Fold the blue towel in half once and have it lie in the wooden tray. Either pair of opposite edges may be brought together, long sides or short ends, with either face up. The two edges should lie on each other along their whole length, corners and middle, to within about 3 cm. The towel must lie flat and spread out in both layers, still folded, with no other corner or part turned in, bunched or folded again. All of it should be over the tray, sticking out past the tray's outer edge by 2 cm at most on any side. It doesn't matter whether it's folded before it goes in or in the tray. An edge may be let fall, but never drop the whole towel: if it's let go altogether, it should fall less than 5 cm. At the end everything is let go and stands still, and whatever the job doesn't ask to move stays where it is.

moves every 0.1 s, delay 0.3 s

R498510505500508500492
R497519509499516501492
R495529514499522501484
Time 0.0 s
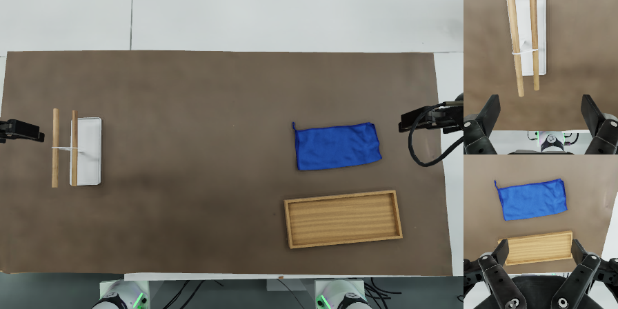C585 R599628275502600497600498497088e600581160 L376643272502600493600498502089e392582158

R493535517499525502492
R492539518500526503485
R491540517500527503492
R492540516500527503486
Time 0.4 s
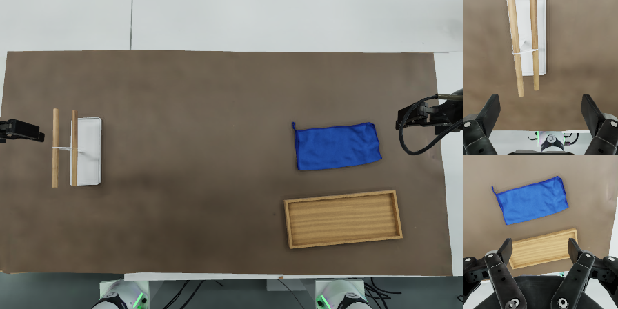C585 R599633277502600495598497482076e600582162 L376643272502600493600498502089e392582158

R492540515500528503492
R491541514501528504487
R491543514501528504493
R492545513500527503489
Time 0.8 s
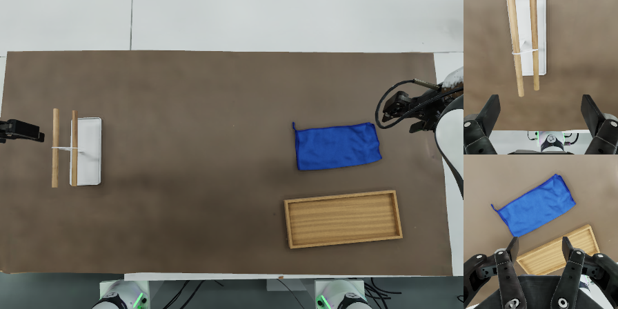C585 R597645282499600493590498457061e600584167 L376643272502600493600498502089e392582158

R492546512500527503495
R493533509500520503495
R493534509501520503495
R493535509501521503495
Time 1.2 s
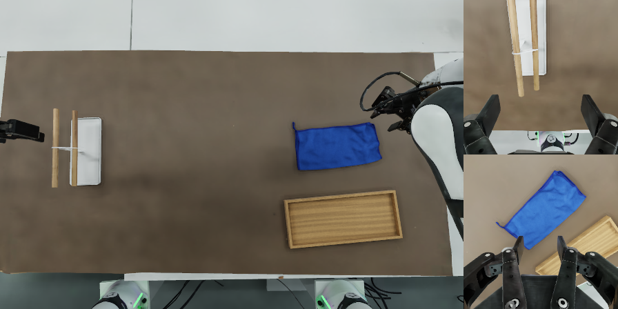C585 R596657286496600493576499435049e600585171 L376643272502600493600498502089e392582158

R494529507501518503495
R494534507501518502500
R494538508501520502500
R494533507501518502500
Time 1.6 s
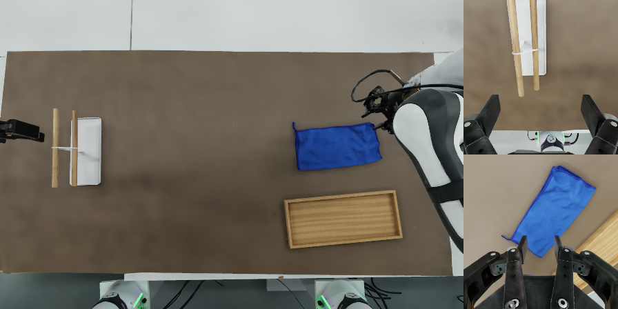C585 R594668289494600494561499421041e600587174 L376643272502600493600498502089e392582158

R494538507501519503500
R494541507501520503500
R495537507501518503500
R496539506500518502500
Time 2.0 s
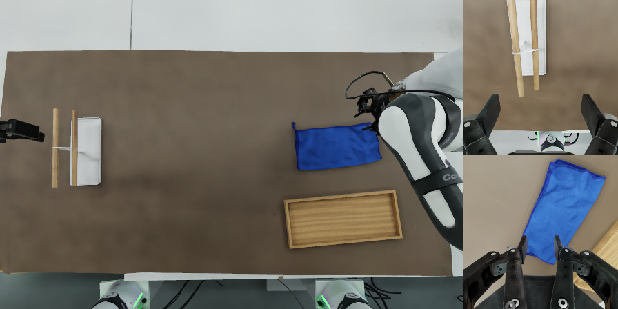C585 R594677290492600494548499413041e600588176 L376643272502600493600498502089e392582158

R496537506500517502500
R495534506501515502500
R496524505501511502500
R496520503502509502500
